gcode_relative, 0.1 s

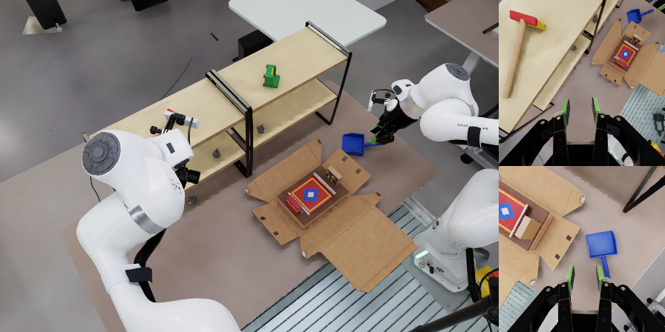R 377 -408 142, 32 25 -91, 60 -80 -1, 43. L 478 242 391, 24 -42 -88, -81 -58 6, 44. Camera 9 392 1150, 44 -32 -84, -60 -80 0

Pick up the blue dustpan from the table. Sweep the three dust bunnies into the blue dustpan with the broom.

T1 G91 G1 X-0.5 Y-11.8 Z-5.6 A0.4 B-0.6 C1.0 S43.8
T2 G91 G1 X16.1 Y16.8 Z11.3 A-1.3 B-1.9 C-3.6 S43.9
